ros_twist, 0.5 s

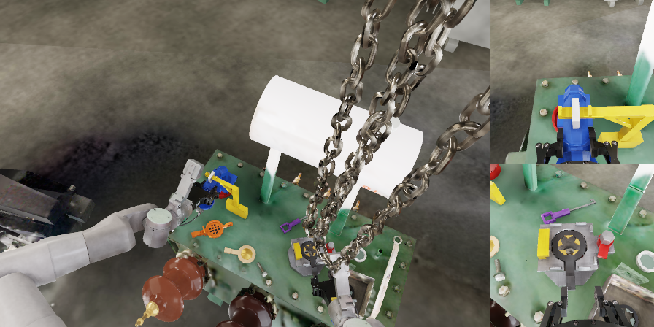R 452 -98 106, 61 36 -70, 52 -85 1, 35. L 547 316 142, 83 -5 -55, -6 -100 0, 32. Camera 149 0 1107, 47 22 -86, 43 -90 0

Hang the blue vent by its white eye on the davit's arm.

right_twist: {linear: {x: -0.011, y: 0.018, z: -0.003}, angular: {x: 0.01, y: 0.01, z: 0.04}}
right_gripper: {position: 0.036}
left_twist: {linear: {x: 0.000, y: 0.000, z: 0.002}, angular: {x: 0.00, y: 0.00, z: 0.00}}
left_gripper: {position: 0.000}
